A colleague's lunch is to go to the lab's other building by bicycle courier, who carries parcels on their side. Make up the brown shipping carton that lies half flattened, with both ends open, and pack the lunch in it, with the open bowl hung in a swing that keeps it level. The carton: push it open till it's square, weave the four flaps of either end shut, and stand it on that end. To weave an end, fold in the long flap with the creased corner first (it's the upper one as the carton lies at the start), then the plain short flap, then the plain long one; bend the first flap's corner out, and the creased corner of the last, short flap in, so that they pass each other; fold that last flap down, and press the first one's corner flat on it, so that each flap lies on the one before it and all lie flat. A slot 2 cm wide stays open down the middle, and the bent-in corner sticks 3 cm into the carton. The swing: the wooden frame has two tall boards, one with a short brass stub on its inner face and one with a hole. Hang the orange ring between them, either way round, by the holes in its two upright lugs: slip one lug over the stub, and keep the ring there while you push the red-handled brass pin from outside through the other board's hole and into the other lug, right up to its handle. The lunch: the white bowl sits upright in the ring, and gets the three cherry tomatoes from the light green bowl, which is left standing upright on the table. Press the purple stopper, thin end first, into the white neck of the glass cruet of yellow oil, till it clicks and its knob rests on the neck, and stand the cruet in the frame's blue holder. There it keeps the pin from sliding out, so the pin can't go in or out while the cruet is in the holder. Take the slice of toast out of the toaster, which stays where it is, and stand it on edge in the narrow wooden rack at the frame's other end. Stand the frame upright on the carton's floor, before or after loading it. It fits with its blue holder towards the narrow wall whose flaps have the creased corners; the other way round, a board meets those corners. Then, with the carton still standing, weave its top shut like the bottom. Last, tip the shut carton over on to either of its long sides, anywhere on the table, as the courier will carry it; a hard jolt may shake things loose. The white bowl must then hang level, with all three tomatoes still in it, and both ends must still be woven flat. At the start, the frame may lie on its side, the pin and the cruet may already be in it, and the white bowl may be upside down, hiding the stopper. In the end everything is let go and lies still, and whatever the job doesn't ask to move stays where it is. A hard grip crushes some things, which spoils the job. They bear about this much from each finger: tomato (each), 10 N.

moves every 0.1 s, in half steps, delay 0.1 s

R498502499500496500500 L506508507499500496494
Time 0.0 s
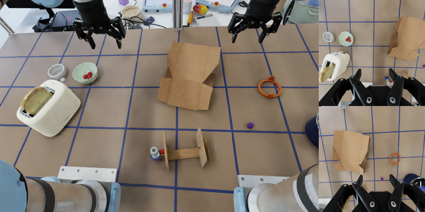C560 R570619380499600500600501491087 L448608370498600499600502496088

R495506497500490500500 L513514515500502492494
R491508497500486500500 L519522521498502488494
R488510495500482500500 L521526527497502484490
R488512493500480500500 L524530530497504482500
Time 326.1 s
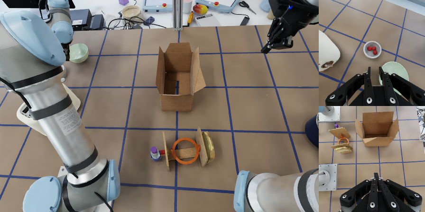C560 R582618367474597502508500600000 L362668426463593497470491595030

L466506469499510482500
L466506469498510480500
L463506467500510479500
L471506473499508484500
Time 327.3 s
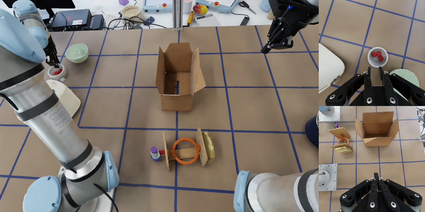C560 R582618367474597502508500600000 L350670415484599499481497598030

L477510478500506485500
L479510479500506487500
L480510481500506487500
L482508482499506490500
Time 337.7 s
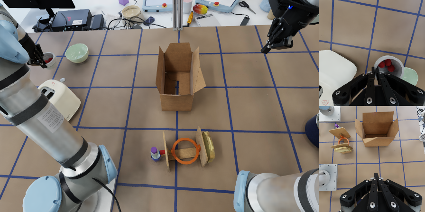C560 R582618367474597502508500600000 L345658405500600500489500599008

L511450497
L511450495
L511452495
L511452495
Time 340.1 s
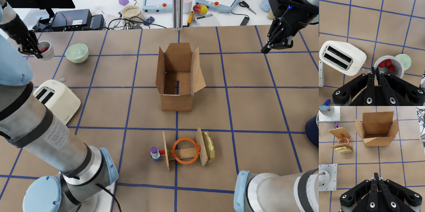C560 R582618367474597502508500600000 L361634395500600499489501599008

L540500473
L542500473
L532500480
L532500480
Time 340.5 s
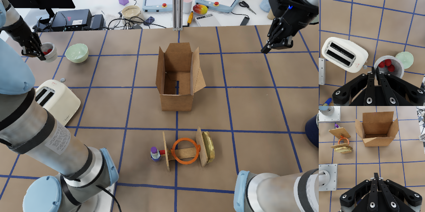C560 R582618367474597502508500600000 L365634391500600499489501599008

L534500480
L535500479
L539500476
L541500475
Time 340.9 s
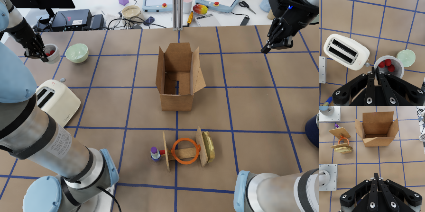C560 R582618367474597502508500600000 L369634389500600499489501599008

L540500473
L542500473
L542500473
L542500473
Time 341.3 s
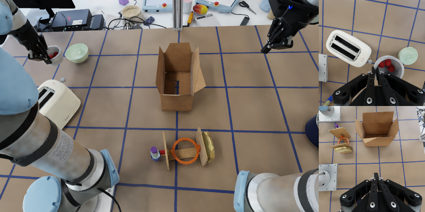C560 R582618367474597502508500600000 L374634385500600499489501599008

L542500473
L543500475
L543500475
L541500475
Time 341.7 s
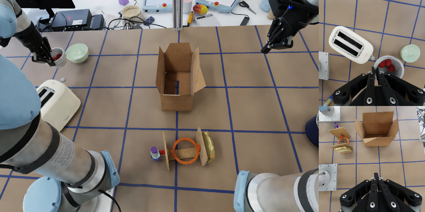C560 R582618367474597502508500600000 L379634382500600499489501599008

L540500473
L540500473
L542500473
L542500473
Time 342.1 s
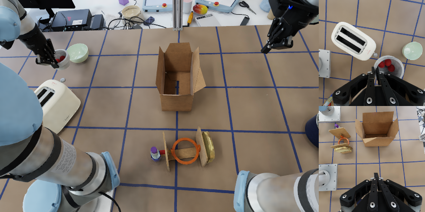C560 R582618367474597502508500600000 L384633379500600499489501599008

L542500473
L542500473
L542500473
L542500473
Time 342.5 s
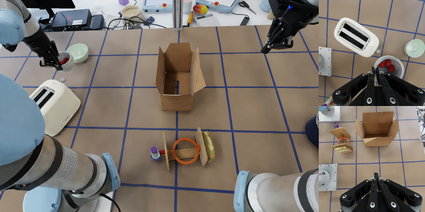C560 R582618367474597502508500600000 L389633375500600499489500599008

L542502473
L542502473
L542502473
L532500480
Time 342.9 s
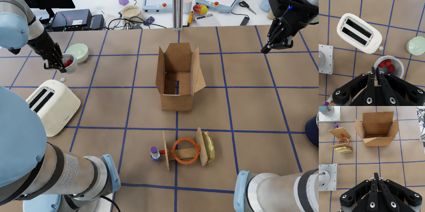C560 R582618367474597502508500600000 L394633372500600500489500599008

L532500480
L531500478
L535500477
L538502474
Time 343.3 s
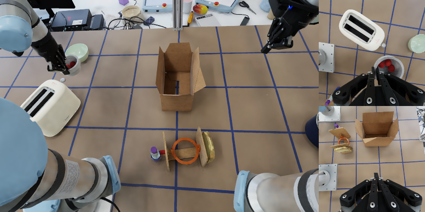C560 R582618367474597502508500600000 L398633369500600500489500599008

L540502473
L542502473
L542502473
L542500473
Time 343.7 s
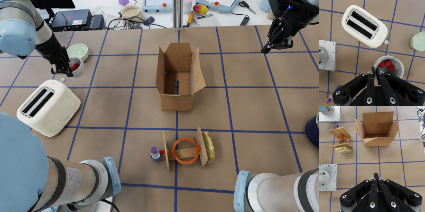C560 R582618367474597502508500600000 L403634366500600500489500599008

L542502473
L542502473
L542502473
L541504471
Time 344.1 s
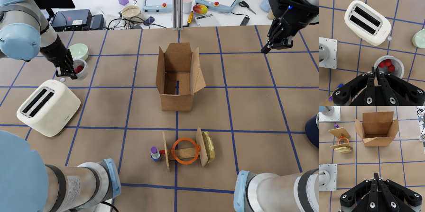C560 R582618367474597502508500600000 L408634363500600500489500599008

L541504471
L541504471
L542504473
L542502473
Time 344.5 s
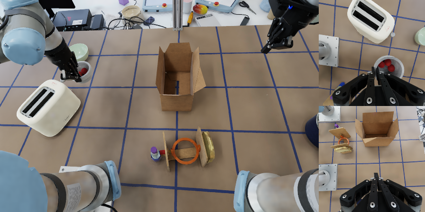C560 R582618367474597502508500600000 L412634359500600500489500599008

L542502473
L542504473
L542504473
L541504471
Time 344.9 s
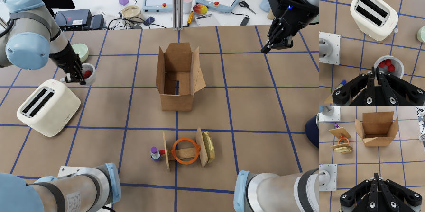C560 R582618367474597502508500600000 L417634356500600500489500599008

L541504471
L541504471
L542504473
L540504473
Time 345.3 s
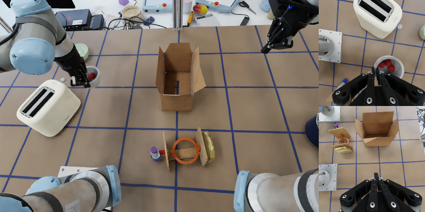C560 R582618367474597502508500600000 L422635352500600500489500599008

L540504473
L542504473
L541504471
L541504471500502500492
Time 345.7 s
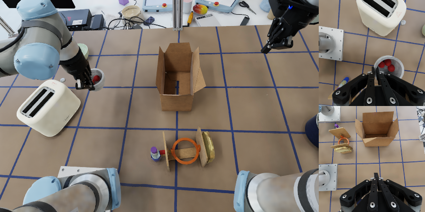C560 R582618367474597502508500600000 L427635349500600500489500599008

L541504471
L542504473
L542504473
L542504473
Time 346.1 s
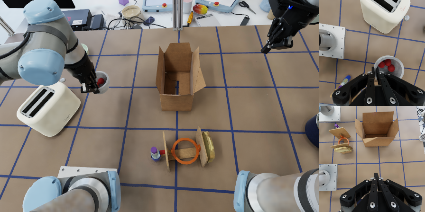C560 R582618367474597502508500600000 L432636346500600500490500600008

L542504473
L541504471
L541504471
L541504471
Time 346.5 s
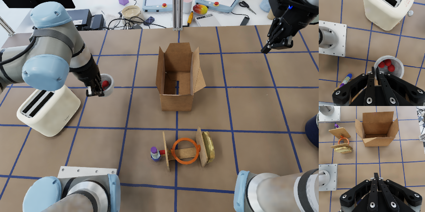C560 R582618367474597502508500600000 L437636342500600500490500600008

L541504471
L542504473
L542504473
L540504473
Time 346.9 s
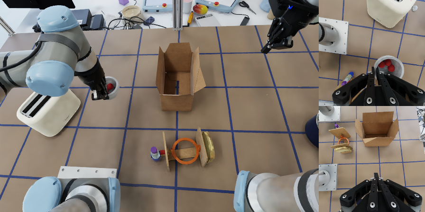C560 R582618367474597502508500600000 L442636339500600500490500600008

L540504473
L539504471
L541504471
L541504471
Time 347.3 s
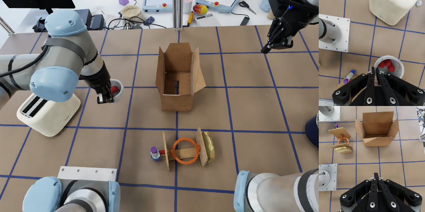C560 R582618367474597502508500600000 L447637336500600500490500600008

L541504471
L542504473
L542502473
L542502473
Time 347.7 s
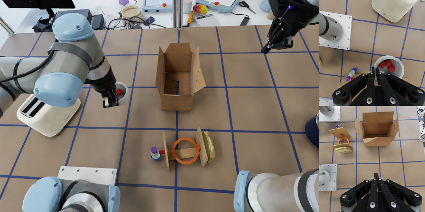C560 R582618367474597502508500600000 L452637332500600500490500600008

L542502473
L542504473
L542504473
L542504473
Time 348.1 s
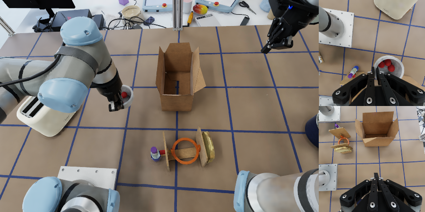C560 R582618367474597502508500600000 L457638329500600500490500600008

L542504473
L540504473
L540504473
L540504473
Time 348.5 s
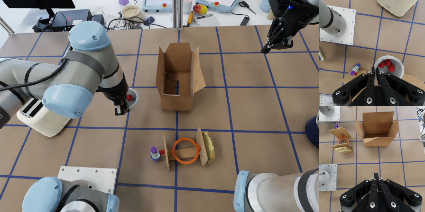C560 R582618367474597502508500600000 L462638325500600500490500600008

L542504473
L542504473
L542504473
L542504473
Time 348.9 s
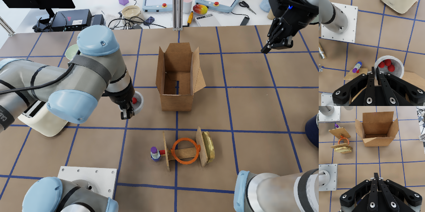C560 R582618367474597502508500600000 L467638322500600500490500600008

L542504473
L542504473
L542502473
L542502473
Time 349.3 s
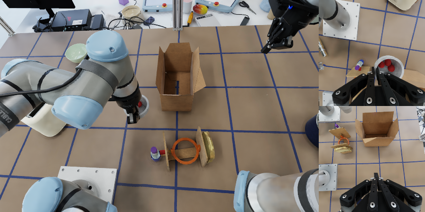C560 R582618367474597502508500600000 L472639319500600499490501600008

L543502475
L543502475
L543502475
L543502475
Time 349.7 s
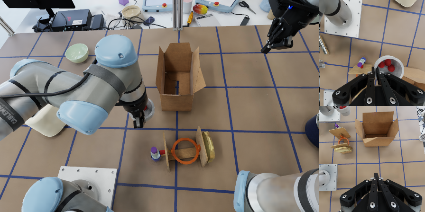C560 R582618367474597502508500600000 L476640315500600499490501600008

L543502475
L543502475
L542502473
L542502473
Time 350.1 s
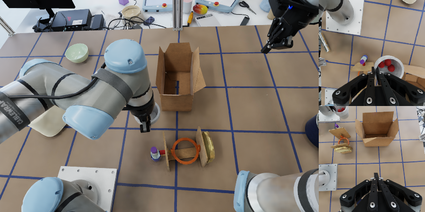C560 R582618367474597502508500600000 L481640312500600499490501600008

L542502473
L543502475
L544502474
L544502474
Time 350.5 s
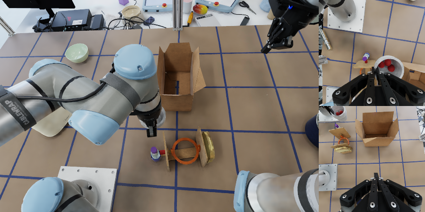C560 R582618367474597502508500600000 L486640308500600499490501600008

L544502474
L544504472
L542504473
L542504473
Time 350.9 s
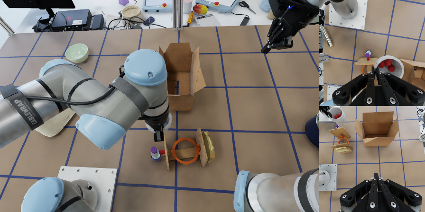C560 R582618367474597502508500600000 L491641305500600499490501600008

L543502475
L543502475500502500492
L544502474
L544502472
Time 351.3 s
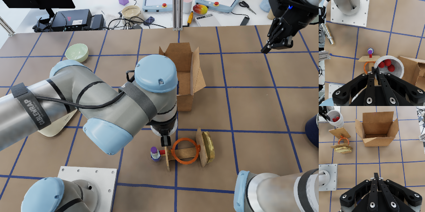C560 R582618367474597502508500600000 L496641302500600499491501600008

L544502472
L544502472
L542502473
L543502475
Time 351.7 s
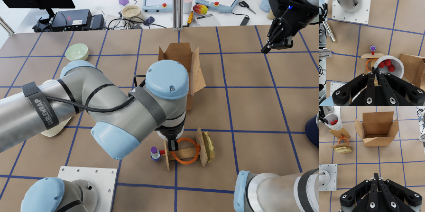C560 R582618367474597502508500600000 L501641298500600499491501600008

L534502480
L532504482
L528504483
L528506483
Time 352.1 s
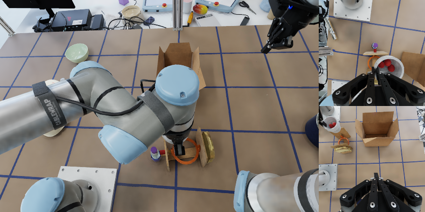C560 R582618367474597502508500600000 L505642296500600499491501600008

L528506483
L527506486
L525504486
L521504487
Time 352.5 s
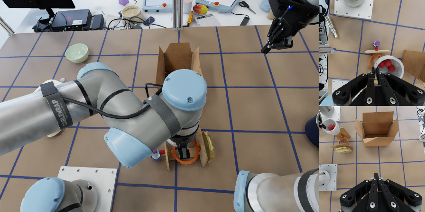C560 R582618367474597502508500600000 L508643294500600499491501600008

L520504490
L518504490
L518504490
L516502491
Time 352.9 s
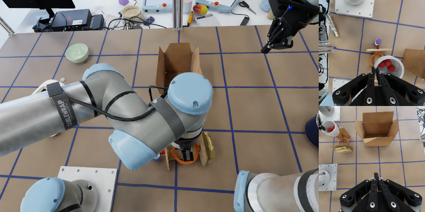C560 R582618367474597502508500600000 L510643292500600499491501600008

L515502494
L513502494
L513502494
L511502495
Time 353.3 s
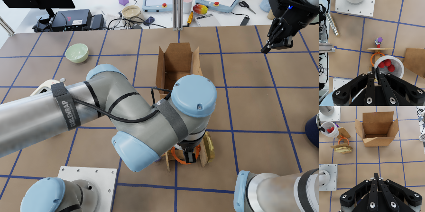C560 R582618367474597502508500600000 L511644291500600499491501600008

L511502495
L511502497
L511502497
L510500497
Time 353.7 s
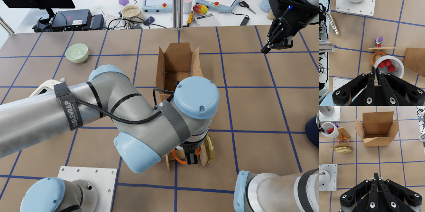C560 R582618367474597502508500600000 L512644291500600499491501600008

L510500497
L509500495
L509502495
L509502495
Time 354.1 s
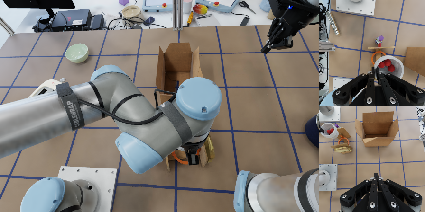C560 R582618367474597502508500600000 L513644290500600499491501600008

L509502495
L510502497
L508500498
L506500500
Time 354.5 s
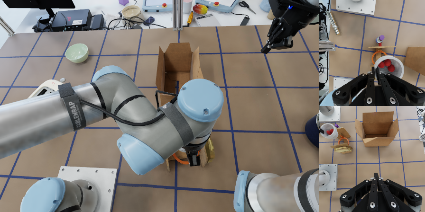C560 R582618367474597502508500600000 L514644290500600499491501600008

L504500501
L504500501
hold
hold
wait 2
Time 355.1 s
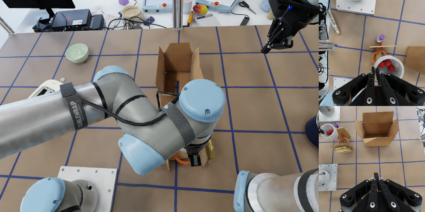C560 R582618367474597502508500600000 L514644290500600499491501600008

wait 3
L498512499
L498524499
L498536499
L498544499
L498548499
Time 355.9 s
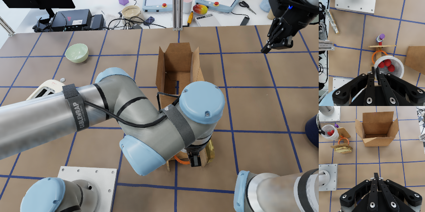C560 R582618367474597502508500600000 L514647290500600500491500600008

L496550499
L495552497499500498492
L495540497
L498540499
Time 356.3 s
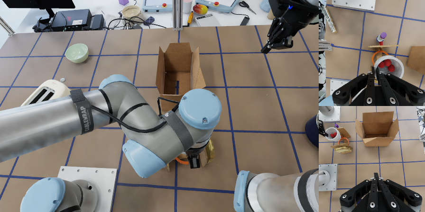C560 R582618367474597502508500600000 L514653290500600500491500600008

L498542499
L498544499
L498548499
L498550499
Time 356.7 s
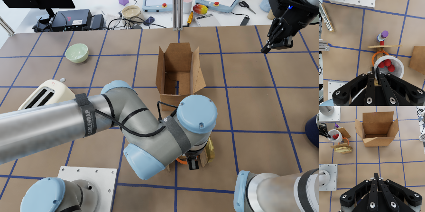C560 R582618367474597502508500600000 L514657290501600500491500600008

L499552498
L499548498
L499546498
L498544499
